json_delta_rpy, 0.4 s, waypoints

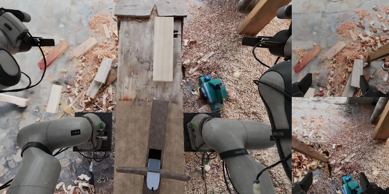R 350 -401 658, 50 -1 -87, -2 -100 0, 89. L 387 450 569, 45 -1 -89, -8 -100 -2, 89. Camera 88 9 1175, 9 -1 -100, 0 -100 1

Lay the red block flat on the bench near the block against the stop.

{"left": {"position": {"x": 63.9, "y": 76.0, "z": -113.3}, "rotation": {"roll": 2.2, "pitch": 7.4, "yaw": -10.6}}}
